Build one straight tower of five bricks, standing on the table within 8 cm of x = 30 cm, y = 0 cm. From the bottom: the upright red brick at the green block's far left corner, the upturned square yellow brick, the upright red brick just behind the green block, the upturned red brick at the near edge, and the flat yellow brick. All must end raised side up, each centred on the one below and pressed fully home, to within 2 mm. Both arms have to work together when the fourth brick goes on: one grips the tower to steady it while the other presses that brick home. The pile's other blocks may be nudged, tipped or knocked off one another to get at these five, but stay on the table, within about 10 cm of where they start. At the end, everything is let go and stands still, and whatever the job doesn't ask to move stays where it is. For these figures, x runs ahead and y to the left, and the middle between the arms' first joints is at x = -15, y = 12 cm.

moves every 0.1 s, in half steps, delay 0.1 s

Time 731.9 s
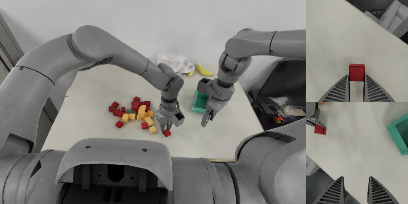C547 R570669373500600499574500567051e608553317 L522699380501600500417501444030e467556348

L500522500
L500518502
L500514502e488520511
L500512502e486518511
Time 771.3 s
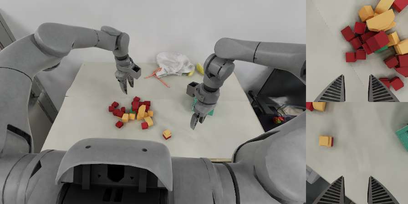C547 R560676373501600499578500562051e607568323 L470681439504599513448514416051e441558356

R570440507504484502500
R548456500502492500500
R512482493
R498492498
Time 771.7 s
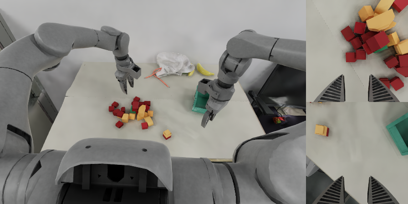C547 R570670373500600500574500567051e610565317 L470681439504599513448514416051e441558356

R500494500
R500494500
R500494500
R498494500
hold
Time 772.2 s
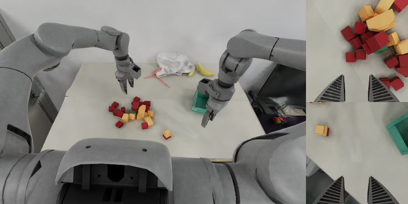C547 R570670373500600500574500567051e610565316 L470681439504599513448514416051e441558356

hold
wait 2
L498512500500500500494
L498522500500500500494
L498530498
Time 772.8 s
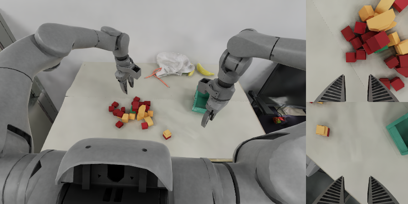C547 R570669373500600500574500567051e610565316 L470682439504599513448514416047e441559356

L500530498
L500530498
L500530498
L500530498
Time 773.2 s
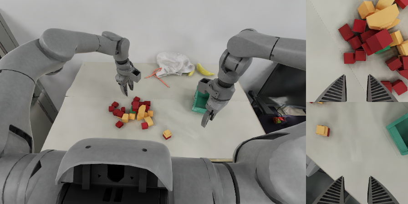C547 R570669373500600500574500567051e610565316 L470687439504599514448514416045e442562356

L500530498
L502530498
L502532498
L500532498
